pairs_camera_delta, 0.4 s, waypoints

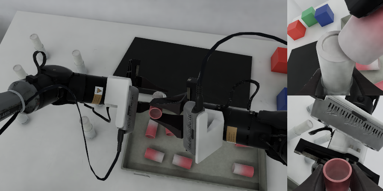R 29 28 538, -89 -16 43, -7 -88 -46, 24. L 35 5 620, 93 11 36, -12 99 -2, 23. Camera 681, 0 -47 -88

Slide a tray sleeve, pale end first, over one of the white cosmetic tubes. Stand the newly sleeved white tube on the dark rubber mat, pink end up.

R: position x=+0 y=-6 z=+2 rotation rx=+0.4 ry=-0.2 rz=-0.5 grip=-11 | L: position x=+0 y=+0 z=+0 rotation rx=-0.3 ry=-0.1 rz=-0.6 grip=-12
